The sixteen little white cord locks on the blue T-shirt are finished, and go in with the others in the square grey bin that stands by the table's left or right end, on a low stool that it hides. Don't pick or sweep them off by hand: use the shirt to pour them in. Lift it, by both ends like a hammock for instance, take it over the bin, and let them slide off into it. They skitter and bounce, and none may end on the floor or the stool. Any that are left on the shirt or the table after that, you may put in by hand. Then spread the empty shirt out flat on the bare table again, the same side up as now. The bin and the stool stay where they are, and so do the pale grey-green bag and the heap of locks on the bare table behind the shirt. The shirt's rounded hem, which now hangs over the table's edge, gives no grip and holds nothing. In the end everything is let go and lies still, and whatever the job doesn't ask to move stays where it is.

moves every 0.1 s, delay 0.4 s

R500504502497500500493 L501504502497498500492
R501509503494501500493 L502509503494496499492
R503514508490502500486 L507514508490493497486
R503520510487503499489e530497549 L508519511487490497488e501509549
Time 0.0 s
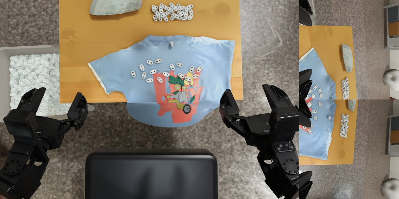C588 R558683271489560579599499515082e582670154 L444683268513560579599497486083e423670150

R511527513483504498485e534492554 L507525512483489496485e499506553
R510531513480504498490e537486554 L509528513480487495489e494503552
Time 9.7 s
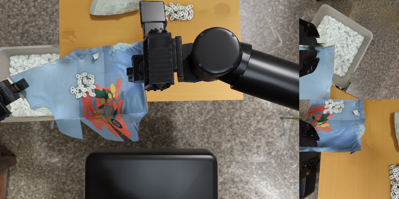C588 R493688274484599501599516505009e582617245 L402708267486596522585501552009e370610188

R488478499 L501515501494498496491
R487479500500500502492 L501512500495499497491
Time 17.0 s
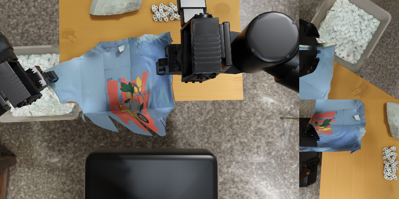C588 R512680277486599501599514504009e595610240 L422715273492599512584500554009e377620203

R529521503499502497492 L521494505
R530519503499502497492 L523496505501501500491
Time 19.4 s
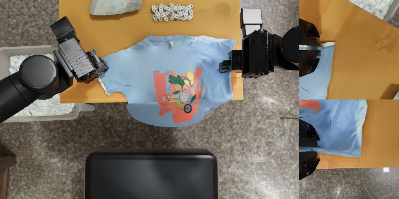C588 R561729286500600501600500500009e602623232 L456730282499600501585500553009e399633226

R501498500500500500523 L500497501500500500524
R502489499500500500529 L500488500500500500530
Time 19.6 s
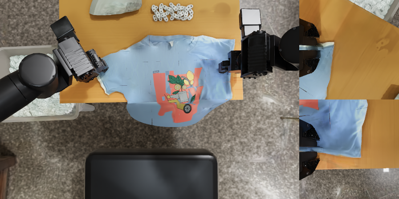C588 R561730285500600501600500500010e602624232 L456730282500600500585500553010e399633226

R503480498500501499520 L499480498500500500521
R504466496501500500535 L497465497501500499536
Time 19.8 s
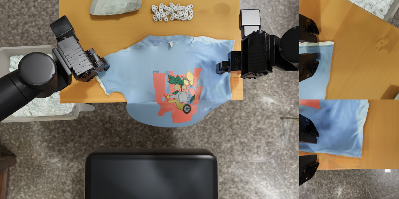C588 R561730285500600500600500500027e602624232 L455730282500600500585500553025e400633226

R504455493501500500527 L496454493500500499528
R507451489501500500519 L495450490501499500520
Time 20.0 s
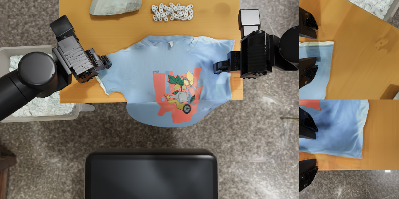C588 R561729284500600500600500501044e602624232 L456729282500600500585500553042e399632226

R506453486501499501508 L494452487501500500509
R505473491 L496472491
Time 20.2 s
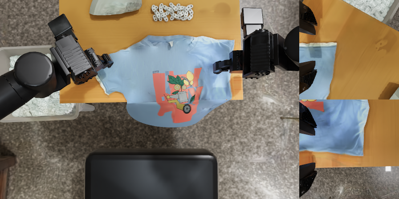C588 R562724284500600499600500500060e604622231 L455725281500600499585500553058e397631226

R501492498e503502496 L498491499
Re500505499
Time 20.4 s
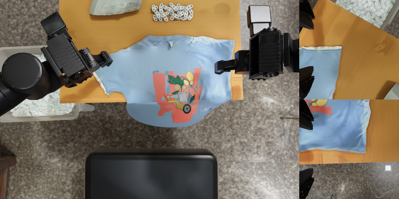C588 R563714281500600500600500500078e609618228 L454715279500600499585500553076e393627224

R501501499
R502500499
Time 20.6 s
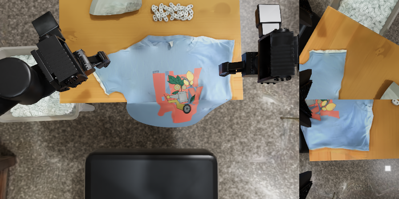C588 R564706279500600500600500500083e612615225 L453707277500600500585500553082e390624222

R502501499
hold
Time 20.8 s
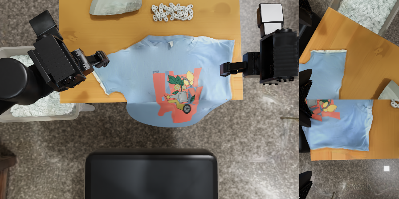C588 R564705279500600501600500500083e613615224 L453705277500600500585500553083e389624221

hold
hold
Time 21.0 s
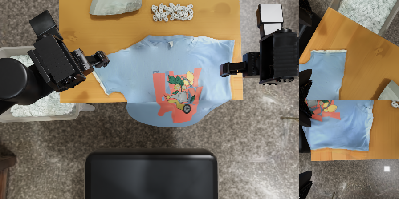C588 R564705279500600500600500501083e613615224 L453705277500600500585500553083e389624221

hold
hold
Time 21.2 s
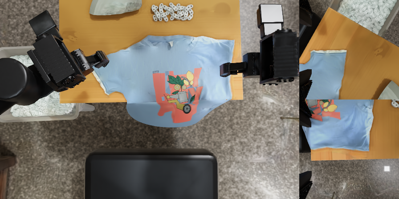C588 R564705279500600501600500500083e613615224 L453705276500600500585500553083e389624221

hold
hold
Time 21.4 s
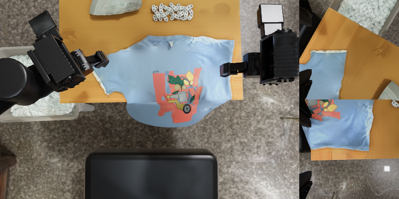C588 R564705279500600500600500500083e613615224 L453705276500600500585500553083e389624221

hold
hold
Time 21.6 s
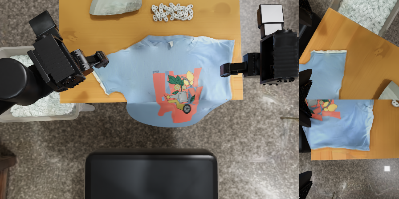C588 R564705278500600500600500500083e613615224 L453705276500600500585500553083e389624221

hold
hold
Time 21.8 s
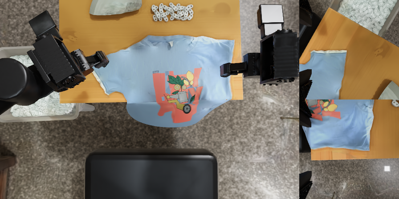C588 R564705278500600500600500500083e613615224 L453705276500600500585500553083e389624221

hold
hold
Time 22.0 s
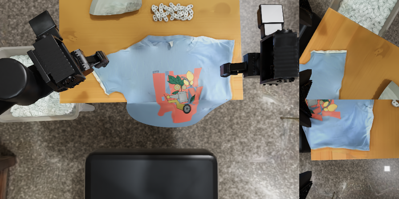C588 R564705278500600500600500500083e613615224 L453705276500600500585500553083e389624221

done
